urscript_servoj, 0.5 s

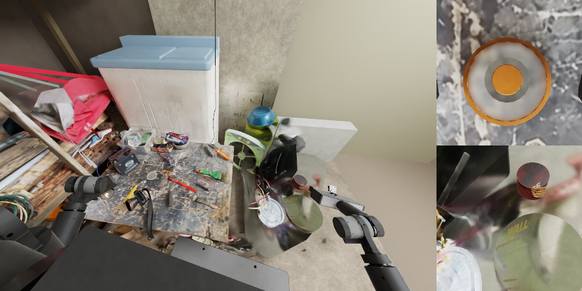R joints 112 -90 74 77 -9 -52 -157, 628 -392 73, 75 1 -66, -3 -100 -4, 86. L joints -75 -83 66 -113 6 80 -40, 336 706 30, 24 41 -88, 86 -51 0, 72. Torso joints 308. Base. Head 16 44. Camera 147 21 745, 69 19 -70, 27 -96 0
servoj([1.9554, -1.5766, 1.2837, 1.3422, -0.1611, -0.9042, -2.7367]) # right
rq_move(0) # right
servoj([-1.3155, -1.4548, 1.1544, -1.9747, 0.1009, 1.3964, -0.6961]) # left
rq_move(40) # left
set_torso([0.308])
set_base([0.000, 0.000, 0.0000])
set_head([0.2772, 0.7653])

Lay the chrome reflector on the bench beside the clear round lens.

servoj([-1.3399, -1.4714, 1.1343, -1.9161, 0.1096, 1.3520, -0.6697]) # left
rq_move(60) # left
set_base([0.000, 0.000, 0.0001])
